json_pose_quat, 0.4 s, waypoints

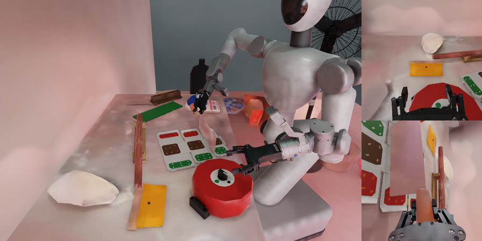R 386 -179 118, 65 64 -42, 51 5 86, 28. L 464 320 212, 92 -26 -30, -26 -96 4, 70. Camera 762 745 646, -25 -82 -51, -95 30 -1
{"right": {"position": [0.386, -0.179, 0.118], "rotation": [0.123, 0.449, 0.713, 0.525], "gripper": 0.028}, "left": {"position": [0.464, 0.320, 0.212], "rotation": [0.093, 0.799, -0.096, 0.586], "gripper": 0.070}}

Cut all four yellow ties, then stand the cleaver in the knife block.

{"right": {"position": [0.387, -0.179, 0.131], "rotation": [0.126, 0.447, 0.714, 0.525], "gripper": 0.000}}
